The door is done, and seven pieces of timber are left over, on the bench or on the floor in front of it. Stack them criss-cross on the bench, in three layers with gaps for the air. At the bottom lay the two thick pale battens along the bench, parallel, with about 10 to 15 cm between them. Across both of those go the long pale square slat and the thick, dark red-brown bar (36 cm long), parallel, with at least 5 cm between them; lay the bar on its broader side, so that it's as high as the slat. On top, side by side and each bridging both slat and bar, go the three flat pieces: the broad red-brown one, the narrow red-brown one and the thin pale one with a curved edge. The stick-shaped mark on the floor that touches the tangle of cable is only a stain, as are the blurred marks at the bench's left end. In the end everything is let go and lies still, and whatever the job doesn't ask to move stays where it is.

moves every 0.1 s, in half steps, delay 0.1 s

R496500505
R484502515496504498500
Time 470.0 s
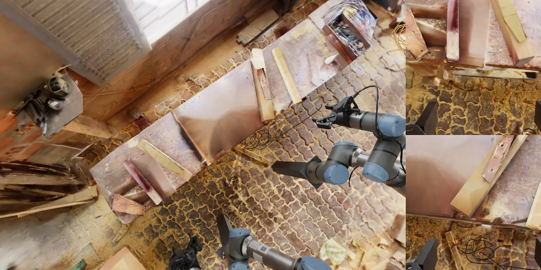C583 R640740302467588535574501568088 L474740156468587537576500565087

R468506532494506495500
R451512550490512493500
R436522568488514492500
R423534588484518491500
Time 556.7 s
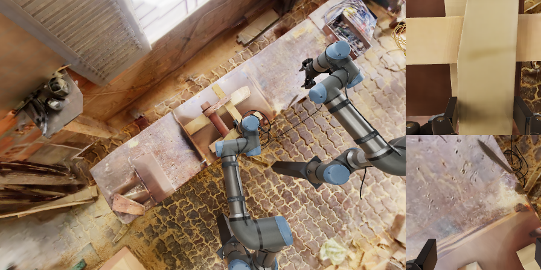C583 R639771357498600500505501400088 L555814288498600500555501417060

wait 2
L499482497
L497464497
L482438487501492498521
L467424481503484499521
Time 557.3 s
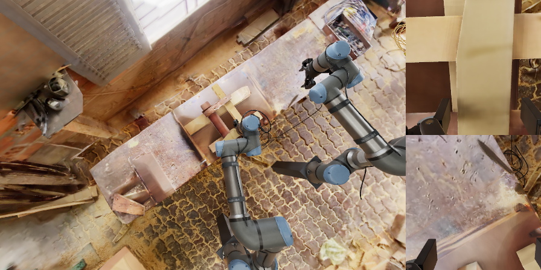C583 R639771357498600500505501400088 L555811287498600499556500417066

L471446482501486498520
L489474491500494500508
L498496499
hold
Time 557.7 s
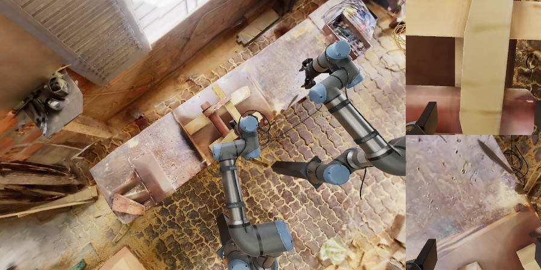C583 R639771357498600500505501400088 L551803285499600499561500421087

hold
L485500500500496500500
L438506500503482499500
L370516496504464500500
L298526485506444501500
L241530465508428501500
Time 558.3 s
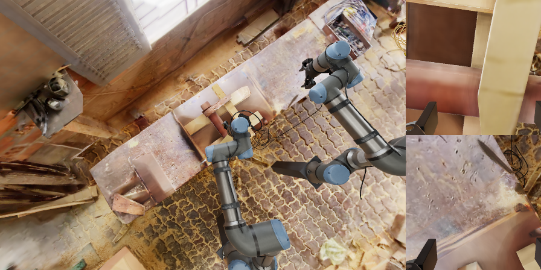C583 R639771357498600500505501400088 L537806284499600501571501430087

L196536438508412501500
L294524450506440501500
L279528426506434501500
L245532390510422502500
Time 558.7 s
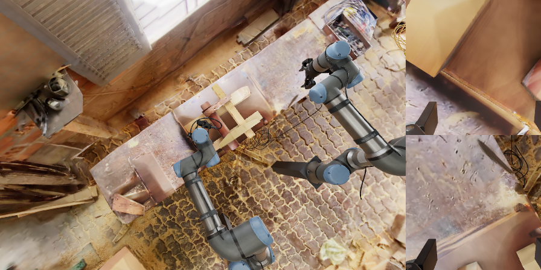C583 R639771357498600500505501400088 L493812276497600504595504468087

L268528396508430501500
L279528373508428501500
L263532335511418501500
L286528348508426501500
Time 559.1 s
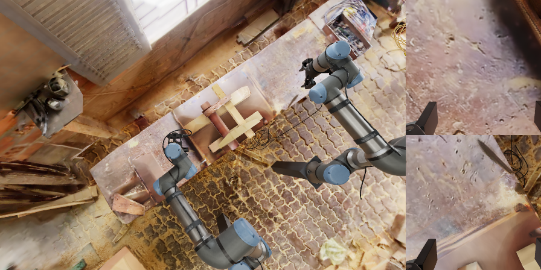C583 R639771357498600500505501400088 L451818255494600507599505512087

L310526332510428502500
L314526305509422504500
L332526320508430501500
L363520323507436503500
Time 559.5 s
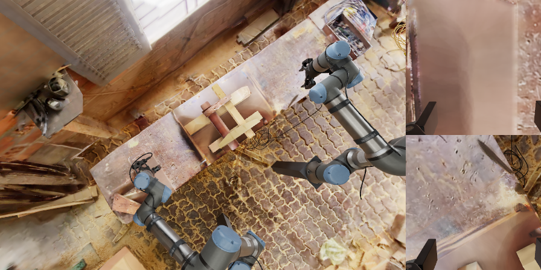C583 R639771357498600500505501400088 L413824221488599509580504560087

L376522309507434503500
L390520327507442503500
L417514350507450503500
L433512362507456503500
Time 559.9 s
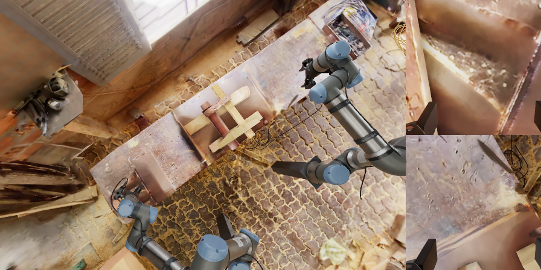C583 R639771357498600500505501400088 L393828192484598508554502584087

L428516335507448503500
L461508398504468502500
L483502455502486501500
L494498489
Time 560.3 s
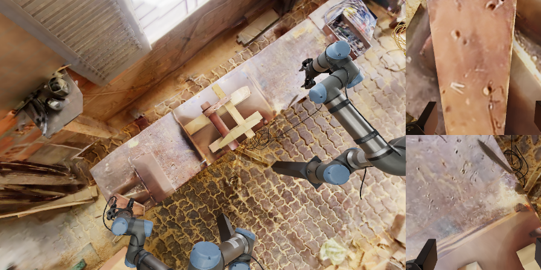C583 R639771357498600500505501400088 L382830168481598506530500595087

hold
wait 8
L501512498
L500522496
L501526494
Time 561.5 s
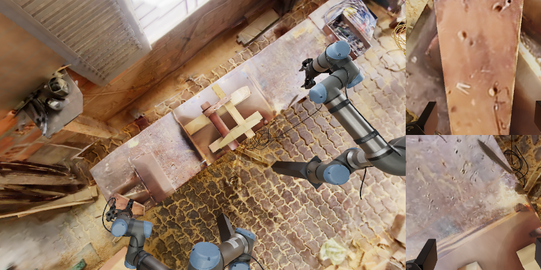C583 R639771357498600500505501400088 L382830168480598507531500595087

L502532496
L501536498
L503542499
L503540499
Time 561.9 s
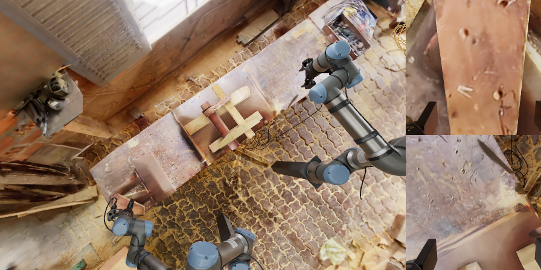C583 R639771357498600500505501400088 L382835168480598507531500595087

L503538499
L502534501
L503528499
L503520499
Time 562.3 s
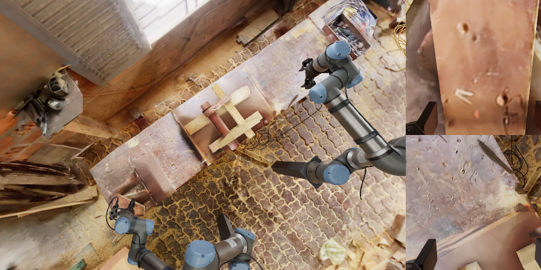C583 R639771357498600500505501400088 L382840168480598507531500595087

L503516499
L503510499500500500460
L503506499500500500460
L504504500500500500460
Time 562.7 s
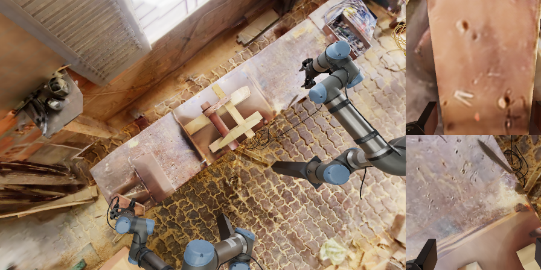C583 R639771357498600500505501400088 L382842168480598507531500595082

L502502501499500497460
L502500501499500497460
L502498501498500499460
L504478502
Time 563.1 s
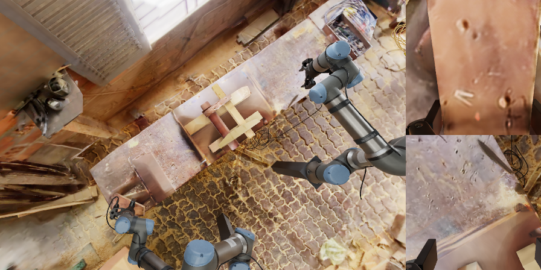C583 R639771357498600500505501400088 L382842167481598506531500595078

L505458504
L519420517
L531400529
L546384543502504501490
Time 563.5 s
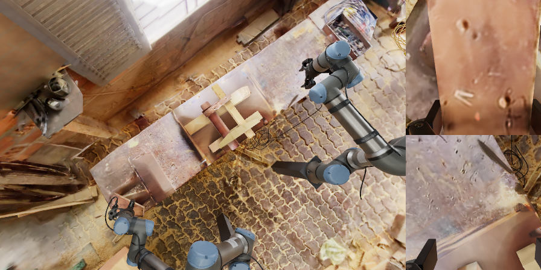C583 R639771357498600500505501400088 L384833169480598506531500595078

L548384548502508501490
L553386553500524500490
L553386553498538499490
L554386551500546500490
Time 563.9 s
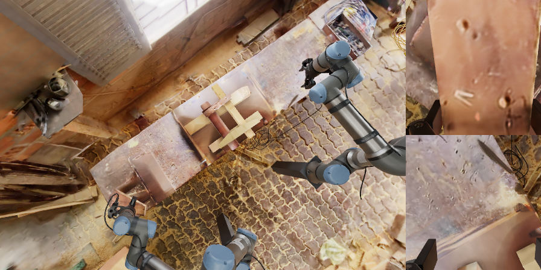C583 R639771357498600500505501400088 L393812177481598508539500592078

L554386551500546500490
L554386551500546500490
L553386553500548500490
L554388551500546500490
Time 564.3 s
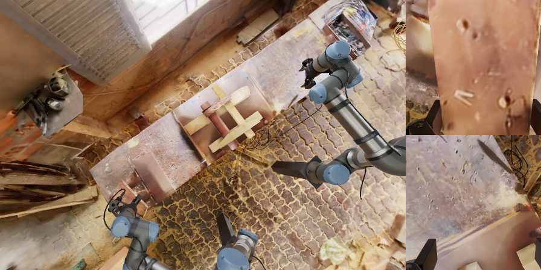C583 R639771357498600500505501400088 L402792186484598513564500577078

L552392550500544500490
L532432530500526500490
L513470515500512500490
hold
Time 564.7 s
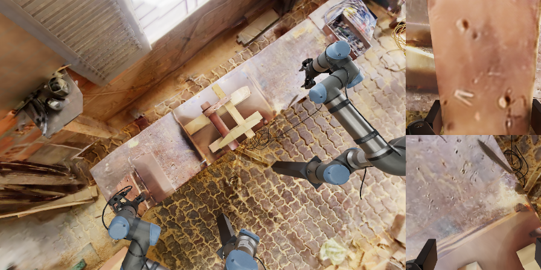C583 R639771357498600500505501400088 L410775193488598516580500561078

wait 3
L506504516500506500490
L519508559500520500490
L540516624498540499490
L572526689498562499490
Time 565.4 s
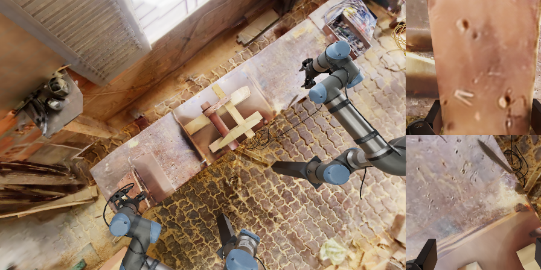C583 R639771357498600500505501400088 L412776200489598517584500554078

L609538739498578499490
L656548771498592499490
L612536683498562499490
L644542686498568499490
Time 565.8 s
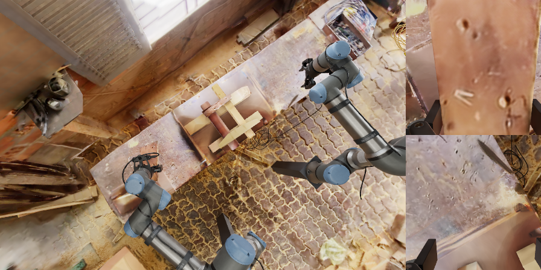C583 R639771357498600500505501400088 L432782241498598519600500510078

L689554703498578499490
L677548686498572499490
L693552665500570500490
L726560660500576500490
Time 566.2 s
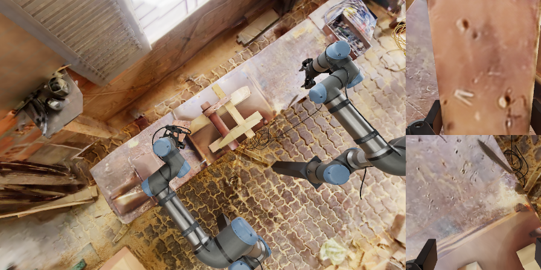C583 R639771357498600500505501400088 L461790273506598517595500468078

L709554644500568500490
L706556612500562500490
L714556595501560498490
L695550584501554498490
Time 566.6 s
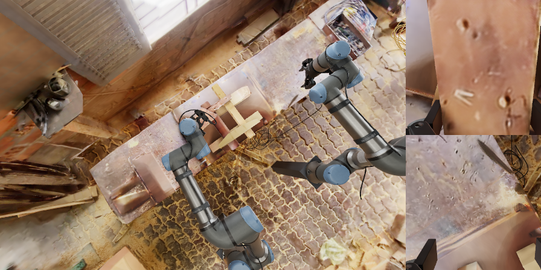C583 R639771357498600500505501400088 L498799297512598514574501432078

L663542557501544498490
L634536539500536500490
L640534540500536500490
L561518515498516499490
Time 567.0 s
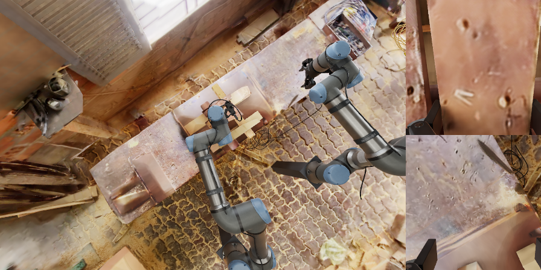C583 R639771357498600500505501400088 L530807308516598510550501413078

L514506504
hold
hold
hold
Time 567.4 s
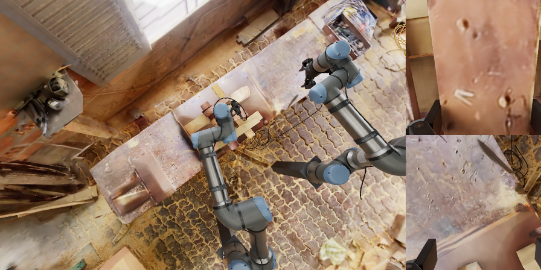C583 R639771357498600500505501400088 L534809310517598509546500411078

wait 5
L500506500
L500510500
L500516500
L500520500
L501520498
L501518498
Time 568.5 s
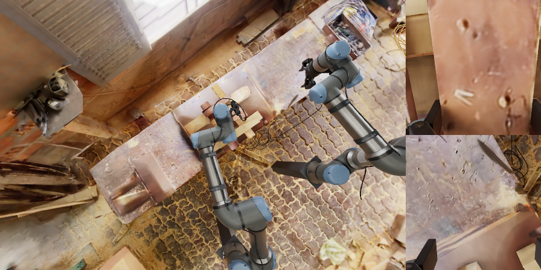C583 R639771357498600500505501400088 L534812310517598509546500411077

L501514498
L500506500
L500504500500500500514
L500504500500500500510
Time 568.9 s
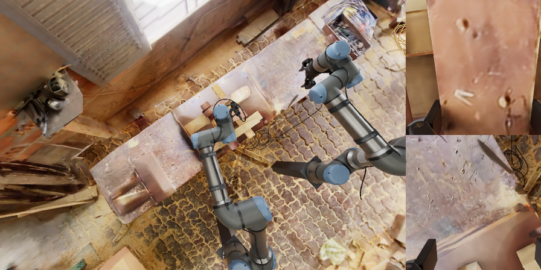C583 R639771357498600500505501400088 L534813309517598509546500411078

L500502500500500500510
L500502500500500500508
hold
hold
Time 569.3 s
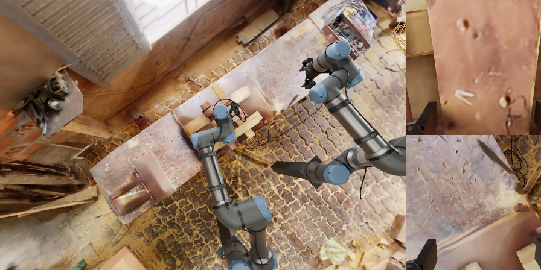C583 R639771357498600500505501400088 L534814310517598509546500411087

L501478498
L499454497
L489418482
L477398468
L462396439
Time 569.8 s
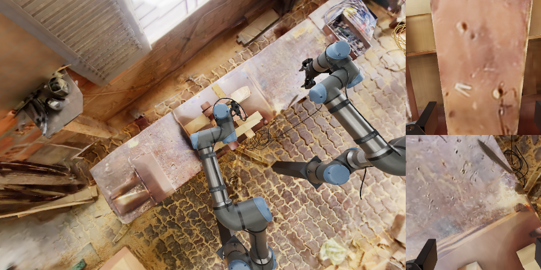C583 R639771357498600500505501400088 L533805308517598508546499411087

L455408425
L448414412
L449410415
L449414413
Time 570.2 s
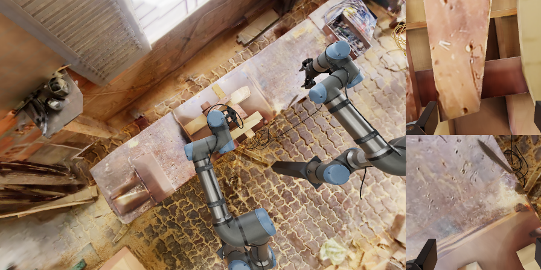C583 R639771357498600500505501400088 L525790295517598508546499411087

L449414413
L448414412
L448416412
L448414412
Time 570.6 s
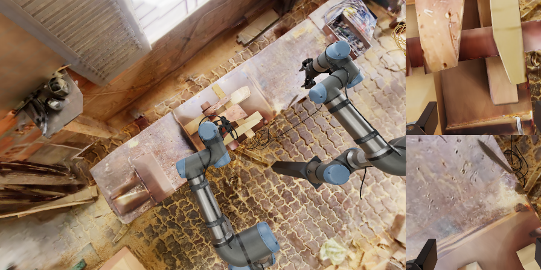C583 R639771357498600500505501400088 L516775279517598508546499411087

L449416413
L449414413
L449416413
L448416412
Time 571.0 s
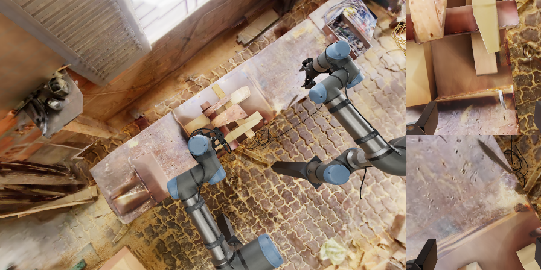C583 R639771357498600500505501400088 L506761264517598509546500411087

L448418411
L454426422
L461434432
L478458461
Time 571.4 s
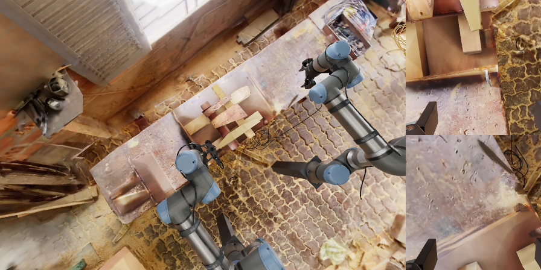C583 R639771357498600500505501400088 L497746248518598508546499411087

L491480481
L501494498
L502496501
L502496501
hold
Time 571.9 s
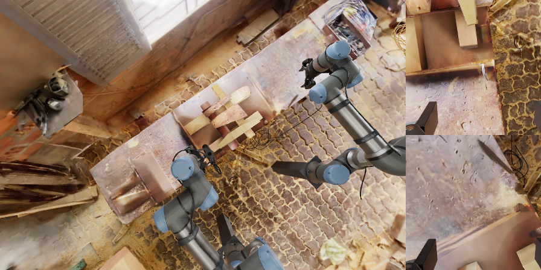C583 R639771357498600500505501400088 L495744245517598509546500411087

hold
hold
hold
hold
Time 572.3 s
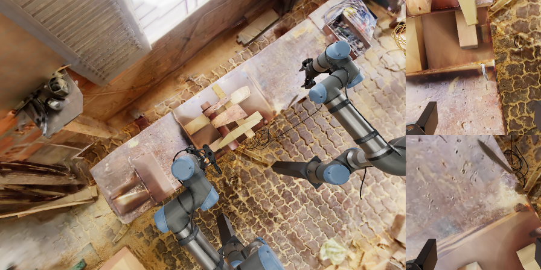C583 R639771357498600500505501400088 L496743245517598509546500411087

hold
hold
hold
hold
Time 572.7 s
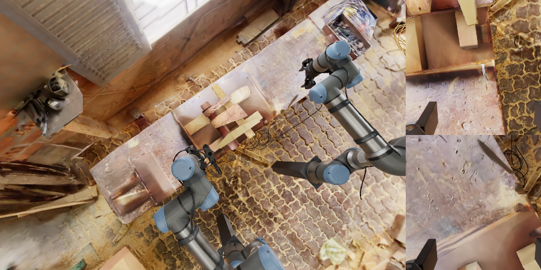C583 R639771357498600500505501400088 L496743245517598509546500411087

hold
hold
hold
hold
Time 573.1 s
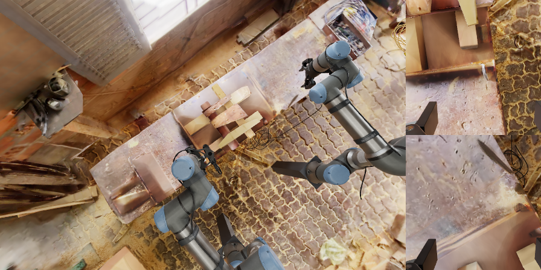C583 R639771357498600500505501400088 L496743245517598509546500411087

done
